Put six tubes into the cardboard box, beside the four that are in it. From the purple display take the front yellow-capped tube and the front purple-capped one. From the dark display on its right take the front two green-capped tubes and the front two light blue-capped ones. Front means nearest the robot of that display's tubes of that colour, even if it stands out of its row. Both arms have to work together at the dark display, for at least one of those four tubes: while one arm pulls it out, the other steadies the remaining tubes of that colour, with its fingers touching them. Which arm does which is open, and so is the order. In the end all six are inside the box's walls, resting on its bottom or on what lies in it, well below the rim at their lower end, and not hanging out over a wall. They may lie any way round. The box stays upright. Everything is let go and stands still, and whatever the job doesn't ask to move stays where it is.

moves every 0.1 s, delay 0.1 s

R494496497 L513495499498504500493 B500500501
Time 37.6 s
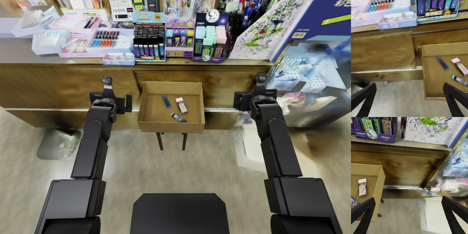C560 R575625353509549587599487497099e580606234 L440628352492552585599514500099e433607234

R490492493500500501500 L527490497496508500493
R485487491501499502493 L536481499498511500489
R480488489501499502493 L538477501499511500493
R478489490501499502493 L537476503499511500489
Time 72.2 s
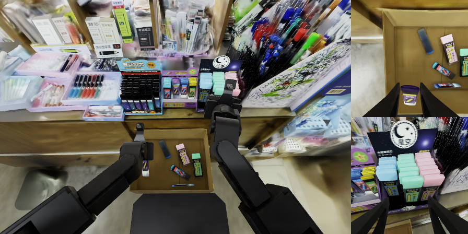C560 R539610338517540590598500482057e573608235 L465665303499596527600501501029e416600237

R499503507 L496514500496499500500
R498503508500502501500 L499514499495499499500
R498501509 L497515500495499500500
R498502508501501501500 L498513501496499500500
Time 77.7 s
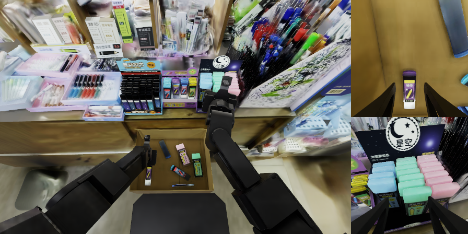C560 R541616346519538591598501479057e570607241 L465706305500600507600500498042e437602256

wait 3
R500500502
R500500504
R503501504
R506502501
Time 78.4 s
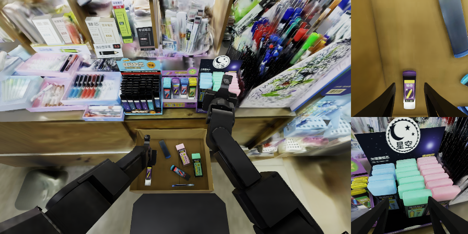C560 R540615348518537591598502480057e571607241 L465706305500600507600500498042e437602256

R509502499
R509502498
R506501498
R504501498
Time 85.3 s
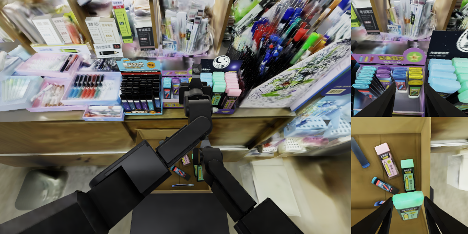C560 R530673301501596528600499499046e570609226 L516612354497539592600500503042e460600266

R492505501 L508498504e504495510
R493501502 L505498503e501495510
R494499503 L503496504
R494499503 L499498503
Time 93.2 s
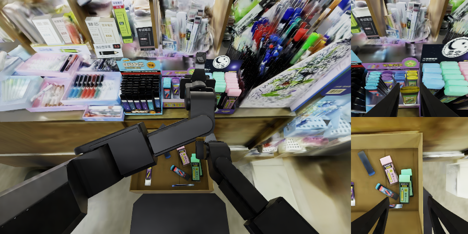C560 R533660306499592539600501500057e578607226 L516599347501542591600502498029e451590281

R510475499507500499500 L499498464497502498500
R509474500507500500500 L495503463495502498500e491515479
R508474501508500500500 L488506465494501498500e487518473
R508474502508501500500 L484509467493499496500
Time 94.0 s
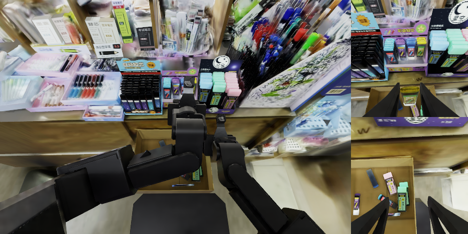C560 R537641309500582557600501498057e582606222 L505605324501556583600504497029e440597268

R504476508509502499500 L479521479491498496500
R500477509509502500500 L479519485493499498500
R499477512510503499500 L478519489494499499500
R496478514509503500500 L479522488493499498500
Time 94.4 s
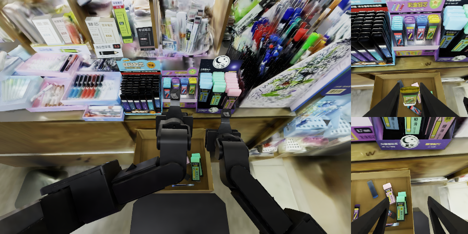C560 R539632313505574567600498494057e581606222 L497615318501566575600502497029e432599259

R491477516509503501500 L479523488492499498500
R490475519510503501500 L479521488493499498500e482502479
R490476519510503501500 L479521489493499499500e483502478
R491477519510503500500 L479523486492498498500
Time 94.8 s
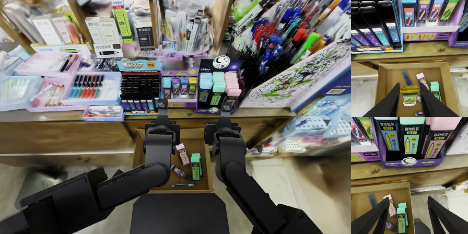C560 R537624319509565576599498490057e578607225 L489626313500575566600502498029e424599254

R490480519509503500500 L480522489493498498500
R490480519509503501500 L479523489492499499500
R491484520508504500500 L481525490492499499500
R492486520508504499500 L481528491492498500500
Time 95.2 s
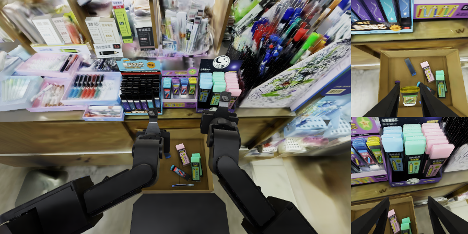C560 R535615326513554583599499485057e572608229 L481635309502582558600500497029e419599248

R490489522507502500500 L482532492491498501500
R490490522507502499500 L484534493490498501500
R491493523506502499500 L484534494490497501500
R490496524505502500500 L485535495489497501500
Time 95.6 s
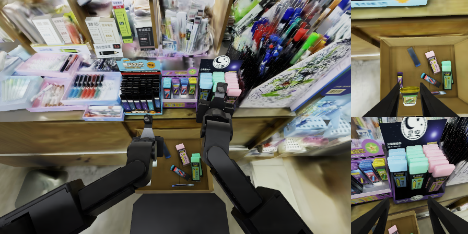C560 R532610334516544588598500482057e567608235 L476648306501589546600500498029e416598245

R491499525504502500500 L487537495489498501500
R492502525503501500500 L489537497489498501500
R493504523503501500500 L492533498490497500500
R496505520 L496527501492497500500e510505500
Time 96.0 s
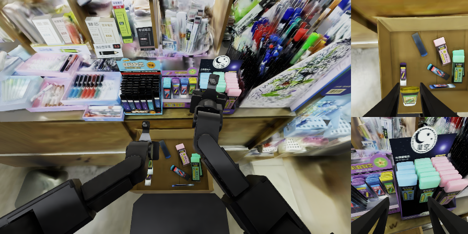C560 R528609343517537591598501482057e563608242 L471662303499595530600502499029e416598244

R497505517500501500500e498496518 L502521502494498499500
R500502511e502497515 L506512502497498498500
R499500510501500498500 L504510502497498499500
R499504508 L504509504497499499500
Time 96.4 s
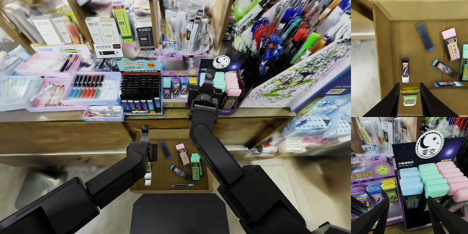C560 R527609348518536592598501481057e562607247 L469669302498597523600502499029e418599245

R500505509500500499500 L506508505497499498500
R499502508 L506505507
R500502507501501500500 L506504508499498498500
R500502507e503497512 L507505506
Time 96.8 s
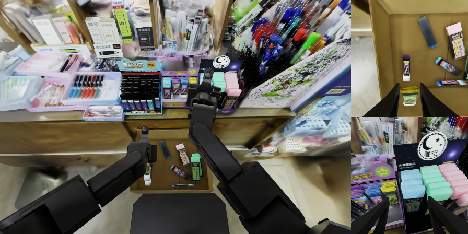C560 R527610350518534592598500481057e562606249 L468673301498598518600502499029e418599245

R498503507e504496513 L507504508499499498500
R496498509 L507503507
R503501505 L507500508
R504504502 L509498507
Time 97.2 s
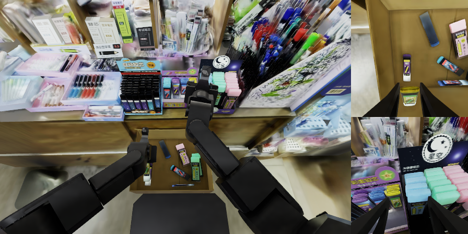C560 R525610352518534592598502480057e562605252 L468675301497599516600503499029e419599246

R504504501 L510497507
R504503501 L509497507
R504503501 L509497507
R504503501 L509497507
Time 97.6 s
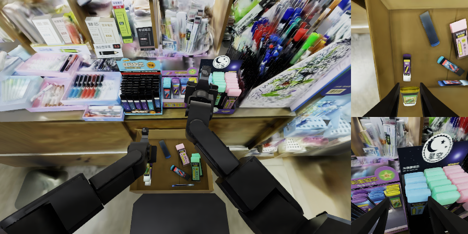C560 R525610352518534592598502480057e562605252 L468675302498599516600502499029e419599246

R504503501 L507497506
R503502501 L503498503
hold
hold
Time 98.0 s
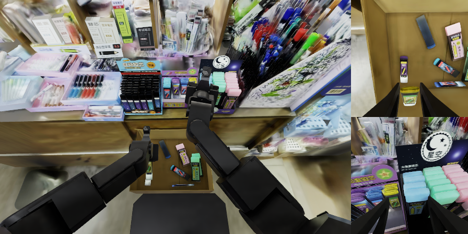C560 R526611352518535592598501480057e562605252 L470675303499599517600501500029e421600247

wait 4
R501502501 L501514502498500500500
R502504501 L502529503496500500500
R502507501 L499539502495499502500
R501507500 L496541500494499502500
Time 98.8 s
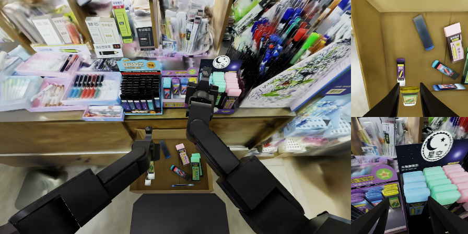C560 R525612353518534592598501480057e562605252 L473682305501599515600499499029e425601250

R501508500 L494541499494499502500
R501508500e505499502 L492538500495498503500
R501507500e505499503 L493526498496498503500
R501503501 L494522497496499503500
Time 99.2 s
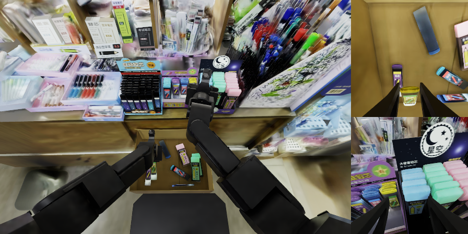C560 R527614353519535592598501479057e563605253 L473695306500600510600500500029e433602255

R497501501 L495522498497500501500
R497502500 L495521499497499502500
R497502500 L494517497497499502500
R497501501 L495514496
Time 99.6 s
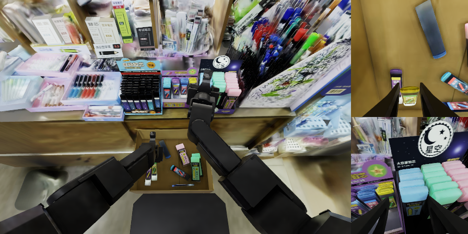C560 R527615354519535592598501479057e564605253 L473702306500600507600500500029e438602258

R498501502 L494512496
R498500502e504498506 L495511496
R499499502e505497507 L496510497
R498498502 L497508497
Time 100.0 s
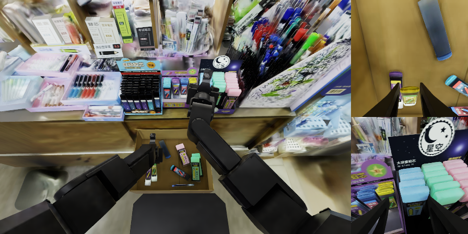C560 R527615354519535592598501479057e564604254 L472705306500600507600500500029e441601260

R499500501 L496505498499500501528
R499502500 L497503498499500501528
R501501501 L497502498500500501518
R502501501 L499501498
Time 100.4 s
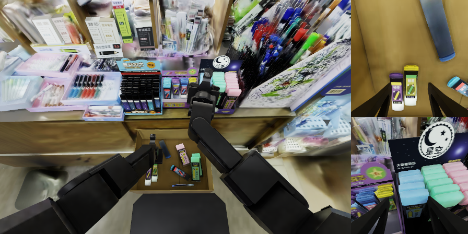C560 R528615355519535592598501479057e565604256 L472706306499600507600501500055e442601261

L499501497
L499501497
L499501497
L499501497
L499501498
hold
R500500502
R500500504
R502500504
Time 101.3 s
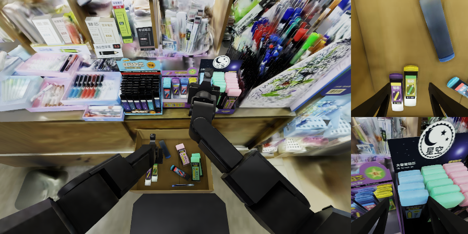C560 R528615356518535592598501480057e566604256 L472706306499600507600501500055e442601261

R503500502
R505501499
R507501499
R505500499
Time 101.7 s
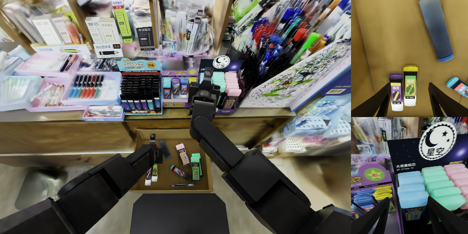C560 R529615356518535592598500481057e567604256 L472706306499600507600500500055e442601261

R502500499
hold
hold
hold
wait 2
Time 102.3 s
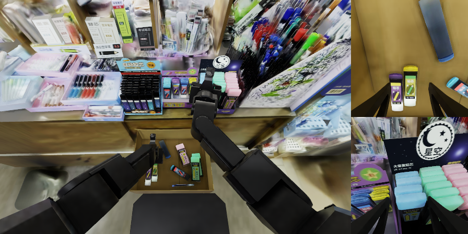C560 R530615356518535592598500480057e567604256 L472706306499600507600500500055e442601261

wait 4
R501501499 L500488500
R502501499 L500476500
R502501499 L500470501
R502501499 L499471497
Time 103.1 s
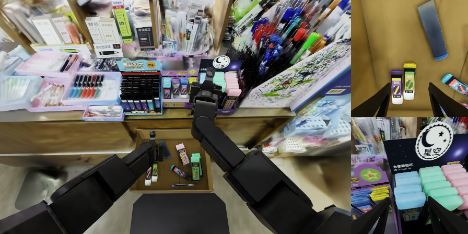C560 R530615356518535592598501480057e567604256 L472698307499600506600501502055e437601258

R502501501 L502471497
R502501502 L503470498
R502501502500500499495 L502470498504502499500
R502501502501500499495 L501471498505501499500
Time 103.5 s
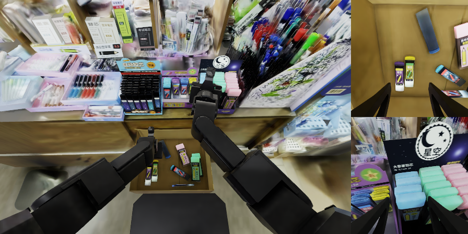C560 R530615356518535592598501480055e567604256 L472686308499600509600500502055e429601255

R502501502500500499491 L501472494505501500500
R502503501499500500491 L502472496507502500500
R502501501500500499491 L505471496509502499500
R502501501500500499491 L503471495510501500500e490502480
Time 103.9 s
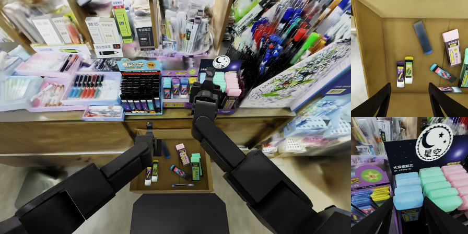C560 R530615356518534592598501481045e567604256 L473673309499598519600501502055e424600250

R502497501500500499495 L505472493509502499500e491502480
R501494500500500500495 L505473493508500498500
R500482500501500500495 L500471499510500500500
R499471500501500499506 L500470499510501500500
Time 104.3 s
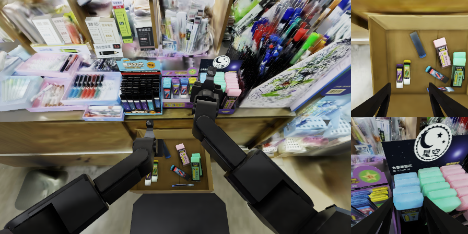C560 R531614356519537591598500479045e568603257 L475661309499594533600500501055e421601245

R498459503503499500500 L503472496509501500500
R494453504504498501500 L504473494509501500500
R491462489503498501500 L506473496509502499500
R488472475502498501500 L505473497509502499500
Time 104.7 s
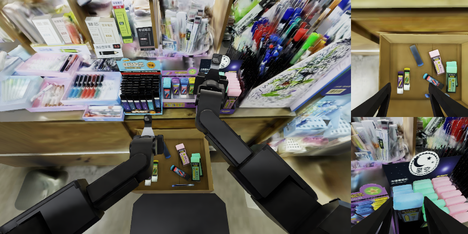C560 R532601355520536591598500478045e570602259 L477649309500589547600500501055e419600243

R486487465498498502500 L505474500509502500500
R486498461494498502500 L507475501508503500500
R488500461494497502500 L508475504508503500500
R489499462495497503500 L507474508509503500500e501501501
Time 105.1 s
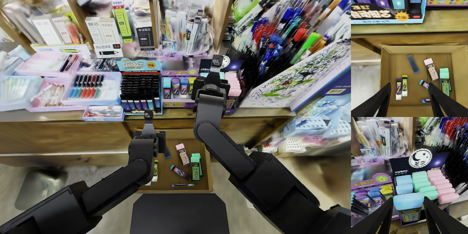C560 R529599342519543588598499479045e571604254 L479638311501582557600500498055e419600243

R493502462494497503500 L509475511509503500500e503501503
R493506462493495503500 L511476514508503499500
R497510464493495502500 L513475518508504499500
R499514466492495502500 L516472522509504498500
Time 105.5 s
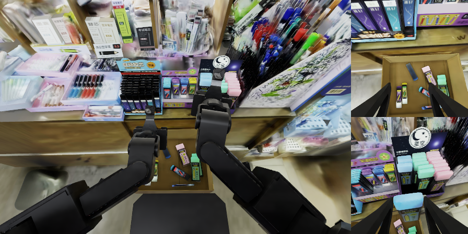C560 R528602328514553583599500483045e573606246 L481630315503575566600501495055e419600245

R499520471491496502500 L519474521508505498500
R500524475491496502500e507503476 L519476520508505499500
R501530479491496501500e507502478 L518476522508504499500
R504532482490498502500 L519476522508504499500
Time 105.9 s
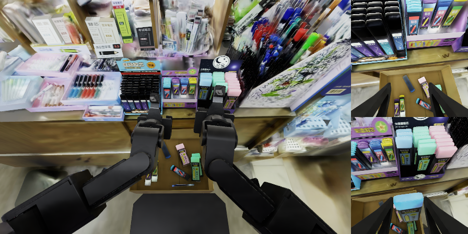C560 R528613317508565576599501489045e577606238 L487621323508568573599500489055e421599251

R509532487490499501500 L519478521508505499500
R509532489491499500500 L518480521508505499500
R508537486490499499500 L518484522507503499500
R507539485489498499500 L521488522507503499500e518502513
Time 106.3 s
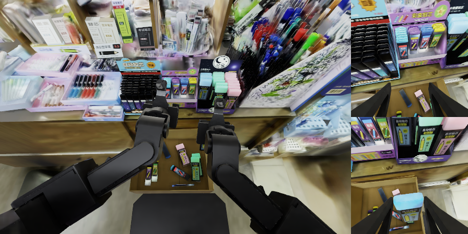C560 R530625312504574567600502492045e581606233 L493611331513559580599500484055e425598257

R506538487489498500500 L524493522507502500500e522503512
R507538489490499499500 L521497522506500499500
R504539490491499499500 L521498525506500500500
R502540489491499500500e496502490 L522500525506500500500
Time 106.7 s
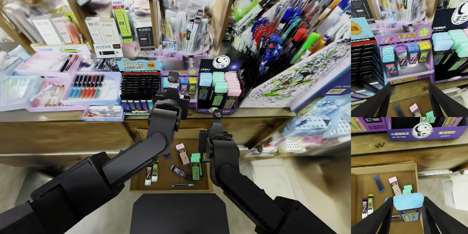C560 R531639308501582557600502495045e583605230 L503608338517549585598500480055e432599261

R502541490491499499500 L524503524505500500500
R498541491490499500500 L524506522504499500500
R493540494491498500500 L524506523505499500500
R491537497493499500500 L525507522505500500500
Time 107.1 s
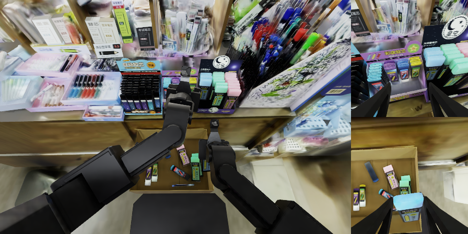C560 R533654305501589546600500498045e583606229 L513607346518540590598500480055e441599265

R488533500493500501500 L522508520503500500500
R488528501494500501500 L517509518501499500500
R490522502496499501500 L513507516501499500500
R492513501 L508506511
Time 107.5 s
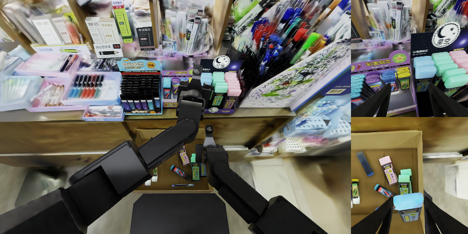C560 R531666304500592539600500500045e580606230 L520609352519535591598500479055e449599268

R492510502 L506506509
R489509503498500501500 L506506509500499501500
R488510501497500501500 L508504509
R489508503 L508504508
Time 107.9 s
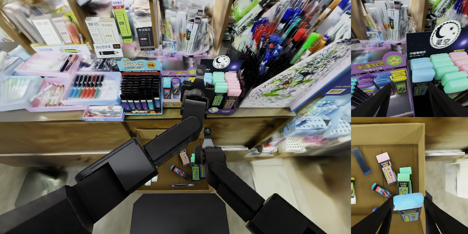C560 R531670304501593537600499500045e579607231 L523610353518535592598501480055e452598269

R490508501499500502500 L506503508
R490507501498500502500 L505504507
R490506502 L505503507
R489506504499500502500 L506503508500500500500
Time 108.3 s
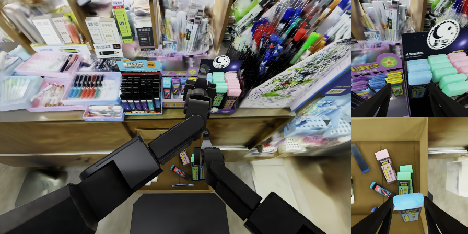C560 R531674303501594535600499500045e578607232 L524611355518535592598501480055e454598270

R489503503 L504502506
R491500503 L501502505e502496508
R491498503 L500502504e501496507
R491498503 L501500504
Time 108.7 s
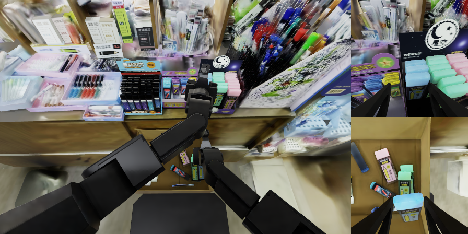C560 R530675303500594534600499500045e577607233 L526611356519535592598499480055e455598271

R491498503 L500502503
R493499503 L499503502
R497500501 L499502502
R499500500
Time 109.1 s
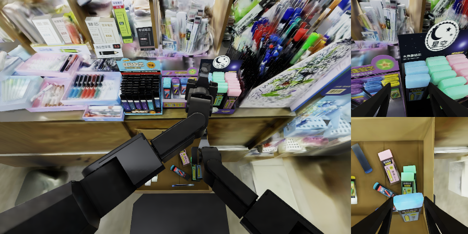C560 R528674304499594534600501500045e576607233 L526611356519535592598500480055e455597271

hold
hold
hold
R498512505497500500500 L502501501
R497523509495500500500 L503501501
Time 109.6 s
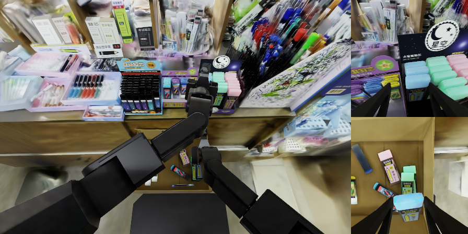C560 R527676304498594533600502501045e574607235 L526612356519535592598501480055e455597272

R499528514494500499500 L503503501
R501528512494501498500 L504504500
R504520506495501498500 L505503499
R502518501496500499500 L504505499
